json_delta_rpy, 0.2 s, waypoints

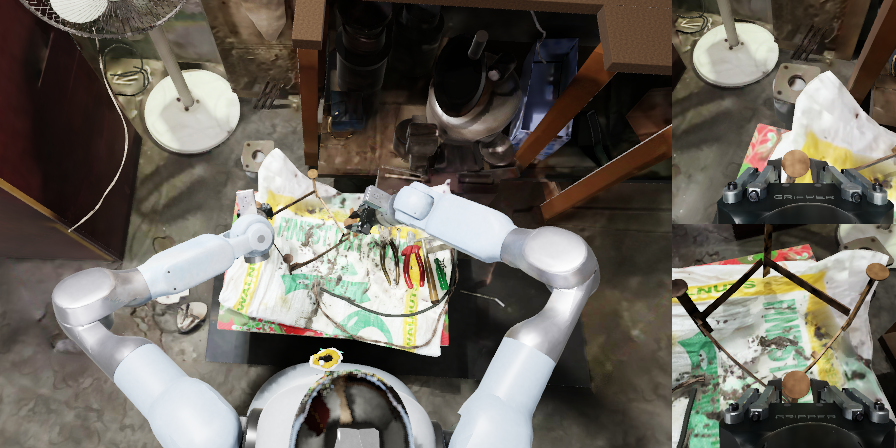R 532 7 169, 13 48 -86, 97 -26 0, 29. L 564 267 167, 55 15 -82, 26 -97 0, 29. Camera 78 26 1432, 33 1 -94, 7 -100 1

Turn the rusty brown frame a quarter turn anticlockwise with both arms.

{"right": {"position": {"x": 27.1, "y": 4.5, "z": -0.8}, "rotation": {"roll": -0.4, "pitch": 0.0, "yaw": 8.5}, "grip": 0.00}, "left": {"position": {"x": -17.8, "y": 6.0, "z": 1.3}, "rotation": {"roll": 0.0, "pitch": 0.0, "yaw": 9.0}, "grip": 0.00}}
